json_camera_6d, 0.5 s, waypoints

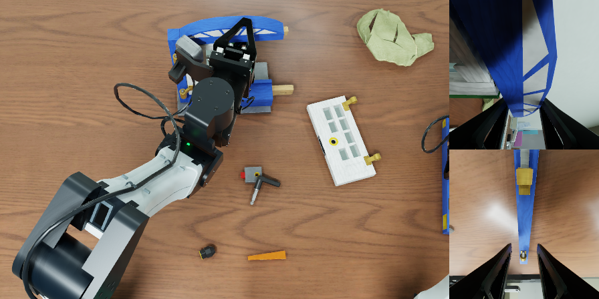R 448 48 887, -2 50 87, 99 14 -5, 38. L 33 -189 761, 29 -90 32, 0 -34 -94, 43. Camera 901, 0 -34 -94
{"right": {"position": [0.448, 0.048, 0.887], "rotation": [0.150, -0.856, 0.495, 0.988, 0.142, -0.054], "gripper": 0.038}, "left": {"position": [0.033, -0.189, 0.761], "rotation": [-0.957, -0.271, 0.100, -0.003, -0.336, -0.942], "gripper": 0.043}}

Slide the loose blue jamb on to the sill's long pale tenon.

{"right": {"position": [0.447, 0.057, 0.906], "rotation": [0.148, -0.858, 0.493, 0.989, 0.138, -0.057], "gripper": 0.038}, "left": {"position": [0.033, -0.189, 0.761], "rotation": [-0.957, -0.271, 0.100, -0.003, -0.336, -0.942], "gripper": 0.000}}
